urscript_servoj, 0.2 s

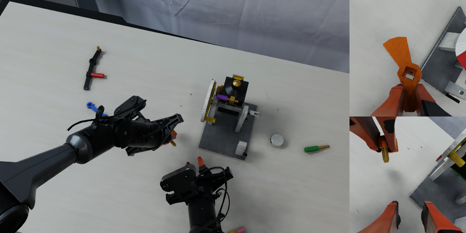R joints 58 106 -40 59 -39 -57, 315 -21 95, 82 26 -52, 50 -77 40, 26. L joints -20 105 -62 -33 24 -38, 372 63 96, 39 -40 -83, 51 -67 55, 13. Camera 68 -32 895, 41 10 -91, 25 -97 0
servoj([1.0191, 1.8469, -0.6939, 1.0355, -0.6777, -0.9924]) # right
rq_move(189) # right
servoj([-0.3440, 1.8264, -1.0817, -0.5674, 0.4171, -0.6628]) # left
rq_move(223) # left

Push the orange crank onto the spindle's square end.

servoj([1.0982, 1.8852, -0.6965, 0.9908, -0.8062, -1.0073]) # right
rq_move(190) # right
servoj([-0.3444, 1.8118, -1.0727, -0.5652, 0.4123, -0.6752]) # left
rq_move(255) # left
